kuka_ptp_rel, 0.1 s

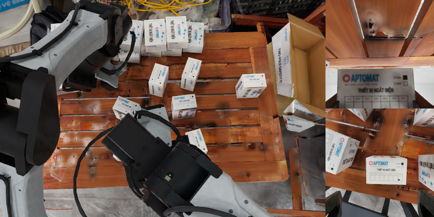R joints 56 84 64 -53 10 34, 200 8 119, 30 13 -94, 35 -94 -2, 77. L joints -13 128 98 -77 -36 64, 377 246 53, -10 63 -77, -99 -13 1, 51. Camera 100 -15 703, 32 3 -95, 10 -99 0

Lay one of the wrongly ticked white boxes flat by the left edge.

R: PTP_REL {A1 0.04, A2 -0.04, A3 -0.18, A4 0.18, A5 0.02, A6 0.08}
R: GRIP(77.5)
L: PTP_REL {A1 0.00, A2 0.09, A3 0.10, A4 -0.02, A5 -0.03, A6 0.00}
L: GRIP(9.2)
